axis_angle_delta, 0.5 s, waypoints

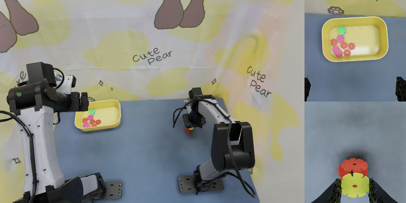R 269 -230 56, 5 0 -100, 10 -99 0, 31. L 275 273 312, 49 0 -87, 1 -100 1, 94. Camera -89 -5 841, 56 -4 -83, -7 -100 0

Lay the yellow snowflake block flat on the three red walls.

right position: -0.1 0.0 -0.3; rotation: 0.00 1.00 0.04 0.7; gripper: 2.7
left position: 0.0 0.0 0.0
